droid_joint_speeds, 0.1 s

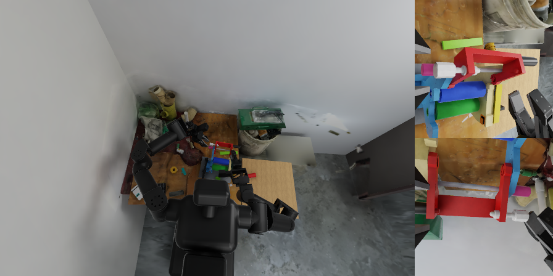R joints -4 -51 52 -144 69 55 29, 416 -137 273, 93 22 -30, 30 4 95, 41. L joints -78 40 -78 -90 39 36 -63, 485 50 266, -15 -65 -75, -99 9 12, 38. Camera -85 14 1424, 47 2 -88, 9 -100 2

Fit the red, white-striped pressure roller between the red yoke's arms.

[0.13, -0.79, -0.56, -0.36, -0.86, -0.08, 0.00, 0.62, 0.00, -0.12, 0.05, 0.39, 0.19, 0.01, -0.30, 0.64]
